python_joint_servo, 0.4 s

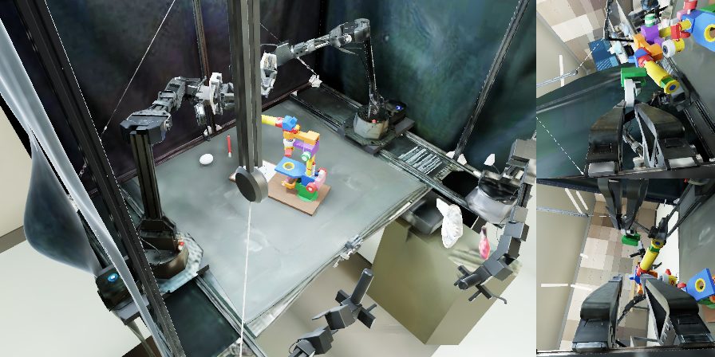R joints -52 16 10 92 96 -34, 166 -60 322, -69 72 8, 6 16 -98, 22. L joints 46 14 -1 -81 97 -151, 126 46 346, -81 -57 -11, 23 -14 -96, 8. Camera -682 661 1017, 54 -46 -71, -66 -75 0
right.servo_j([-0.913, 0.277, 0.170, 1.609, 1.683, -0.598])
right.gripper.move(0.022)
left.servo_j([0.803, 0.236, -0.011, -1.421, 1.699, -2.634])
left.gripper.move(0.008)

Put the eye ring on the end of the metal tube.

right.servo_j([-0.913, 0.277, 0.170, 1.610, 1.683, -0.599])
right.gripper.move(0.021)
left.servo_j([0.827, 0.287, 0.033, -1.568, 1.682, -2.742])
left.gripper.move(0.000)
